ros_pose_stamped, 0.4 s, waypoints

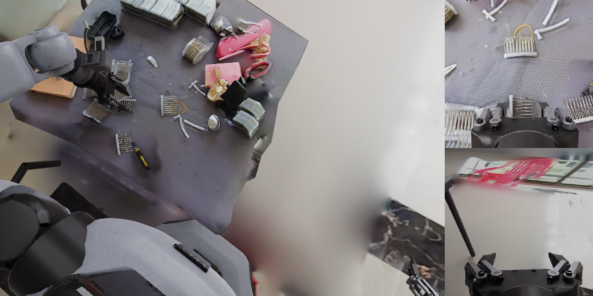R 417 -448 100, 75 32 -58, 38 -93 -3, 90. L 311 440 35, 18 -23 -96, -79 -62 0, 49. Camera 148 -28 970, 22 16 -96, 59 -80 0
right_pose: {position: {x: 0.4172, y: -0.4475, z: 0.0996}, orientation: {x: -0.873, y: -0.165, z: -0.447, w: 0.100}}
right_gripper: {position: 0.0898}
left_pose: {position: {x: 0.3109, y: 0.4399, z: 0.0348}, orientation: {x: 0.889, y: -0.433, z: 0.134, w: 0.067}}
left_gripper: {position: 0.0488}

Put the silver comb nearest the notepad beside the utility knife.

left_pose: {position: {x: 0.3133, y: 0.4373, z: 0.0103}, orientation: {x: 0.888, y: -0.434, z: 0.133, w: 0.067}}
left_gripper: {position: 0.0481}
